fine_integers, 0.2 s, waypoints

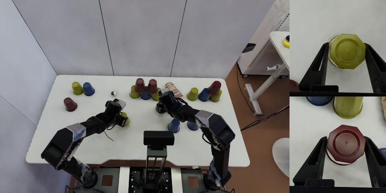R 383 -64 89, 68 22 -70, 31 -95 1, 53. L 295 161 86, 58 -32 -75, -49 -87 0, 52. Camera -149 50 962, 55 -1 -83, 1 -100 2
38266,-6381,8923,-27562,-4510,-11669,5319,29489,16104,8594,26927,-7025,10147,5225

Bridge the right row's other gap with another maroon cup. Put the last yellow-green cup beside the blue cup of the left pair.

41174,-8614,11163,-28105,-2980,-12044,3984,31627,18953,8978,27655,-5190,10571,4048
